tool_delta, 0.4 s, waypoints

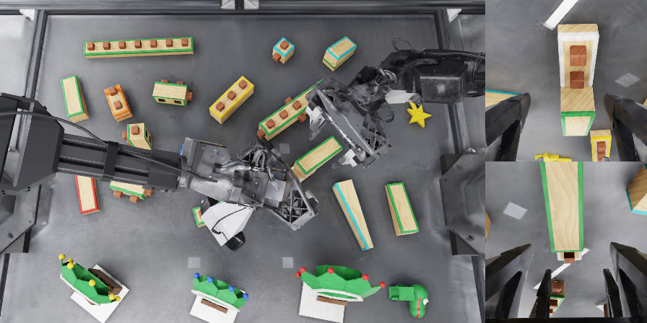R 149 723 241, -28 94 -20, 59 0 -81, 57. L 84 747 185, 33 91 26, -59 -1 80, 57. Camera 806, 0 96 29, 100 0 0

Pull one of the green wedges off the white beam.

R493495532499500499500 L506508525498501499500
